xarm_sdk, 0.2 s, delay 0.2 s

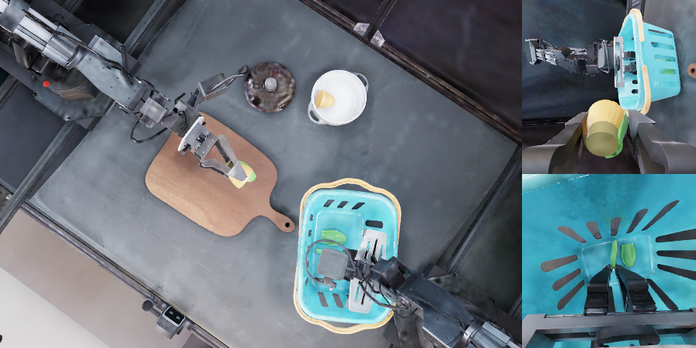R -11 -217 46, -11 34 -93, 94 33 1, 3. L 6 43 219, 0 -98 -18, -4 18 -98, 40. Camera -18 -21 912, 7 5 -100, 57 -82 0
right.set_servo_cartesian([-11.4, -217.4, 45.8, 179.2, -21.2, 109.8])
right.set_gripper_position(42)
left.set_servo_cartesian([6.3, 43.3, 219.3, -100.3, -2.5, -179.6])
left.set_gripper_position(527)

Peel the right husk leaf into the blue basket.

right.set_servo_cartesian([-11.6, -217.9, 45.1, 179.3, -21.1, 109.8])
right.set_gripper_position(315)
left.set_servo_cartesian([6.3, 43.5, 219.1, -100.4, -2.5, -179.6])
left.set_gripper_position(392)
